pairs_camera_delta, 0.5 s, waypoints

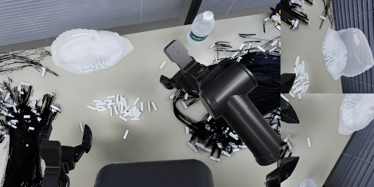R 106 -75 1133, -28 -20 94, 74 -67 8, 71. L -224 95 1102, 4 -70 71, 100 3 -3, 105. Camera 1207, 0 -17 -99

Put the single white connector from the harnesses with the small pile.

R: position x=-32 y=-36 z=+70 rotation rx=-9.5 ry=+6.0 rz=-12.9 grip=-19
